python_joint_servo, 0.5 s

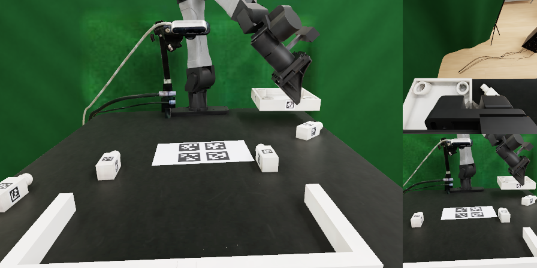R joints 41 82 47 -22 -31 -36, 196 258 76, 2 70 -71, 100 -5 -3, 5. Camera 982 -15 251, -95 2 -31, 3 100 -3
arm.servo_j([0.716, 1.432, 0.824, -0.378, -0.546, -0.625])
arm.gripper.move(0.005)

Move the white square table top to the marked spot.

arm.servo_j([0.745, 1.644, 1.104, -0.295, -0.347, -0.339])
arm.gripper.move(0.000)
